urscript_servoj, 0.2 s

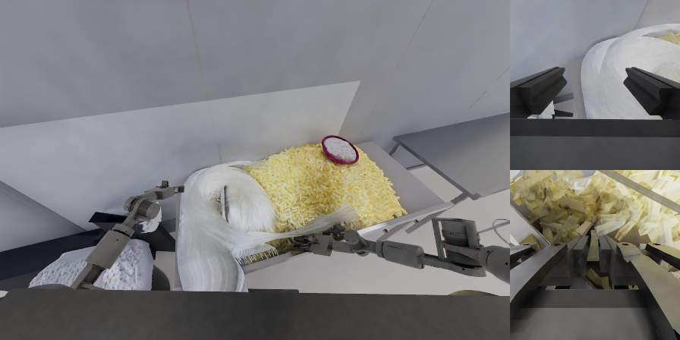R joints 120 -68 -163 -51 -45 -8 94, 478 -238 28, 34 60 -73, 86 -52 -3, 14. L joints 77 97 -98 -80 12 44 -17, 698 467 256, 74 -1 -68, 0 -100 1, 74. Torso joints 240. Base. Camera 109 3 1053, 67 1 -74, 1 -100 0
servoj([2.1014, -1.1899, -2.8465, -0.8860, -0.7802, -0.1457, 1.6397]) # right
rq_move(208) # right
servoj([1.3469, 1.6919, -1.7075, -1.3915, 0.2126, 0.7608, -0.3021]) # left
rq_move(0) # left
set_torso([0.240])
set_base([0.000, 0.000, 0.0000])

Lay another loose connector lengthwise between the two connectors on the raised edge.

servoj([2.1025, -1.2326, -2.8842, -0.8685, -1.1648, -0.0823, 2.0653]) # right
rq_move(255) # right
servoj([1.3450, 1.6978, -1.7182, -1.3408, 0.2248, 0.7100, -0.3066]) # left
set_torso([0.260])
set_base([0.000, 0.000, 0.0005])
